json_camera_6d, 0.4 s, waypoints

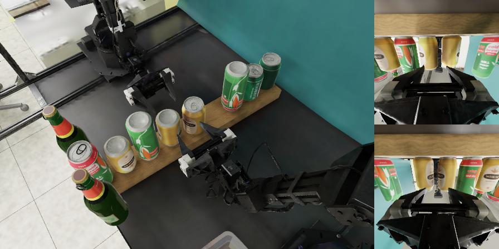R 11 21 667, -55 -61 58, -83 48 -28, 63. L -65 -57 727, 57 74 -35, 82 -51 27, 63. Camera 699, -3 -55 -83
{"right": {"position": [0.011, 0.021, 0.667], "rotation": [0.105, 0.633, 0.767, -0.831, 0.480, -0.282], "gripper": 0.063}, "left": {"position": [-0.065, -0.057, 0.727], "rotation": [-0.028, 0.442, 0.896, 0.818, -0.505, 0.275], "gripper": 0.063}}

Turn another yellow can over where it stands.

{"right": {"position": [-0.014, 0.037, 0.659], "rotation": [0.111, 0.641, 0.759, -0.832, 0.478, -0.282], "gripper": 0.064}, "left": {"position": [-0.087, -0.051, 0.719], "rotation": [-0.036, 0.446, 0.894, 0.833, -0.480, 0.274], "gripper": 0.064}}
